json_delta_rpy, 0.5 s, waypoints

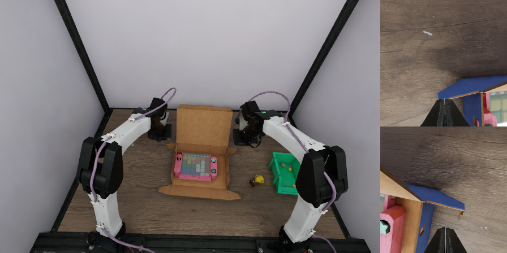R 396 -171 131, 29 17 -94, 12 -98 -14, 0. L 430 164 123, 37 -19 -91, -10 -98 16, 0. Camera -130 48 804, 68 0 -73, 2 -100 1

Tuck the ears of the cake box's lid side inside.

{"right": {"position": {"x": 8.5, "y": -8.2, "z": -5.5}, "rotation": {"roll": 1.4, "pitch": -3.0, "yaw": -5.6}}, "left": {"position": {"x": -9.8, "y": 0.4, "z": -6.3}, "rotation": {"roll": 0.6, "pitch": 2.0, "yaw": 0.1}}}
